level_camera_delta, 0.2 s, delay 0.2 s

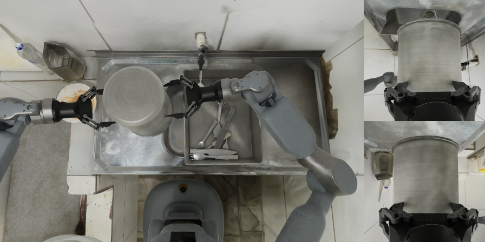R -62 720 195, -97 21 -11, 11 0 -99, 99. L -212 724 176, 96 25 13, -13 0 99, 97. Camera 1423, 0 98 18, 100 0 0

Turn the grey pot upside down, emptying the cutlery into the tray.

R449524485501491497495 L465521483501495502496
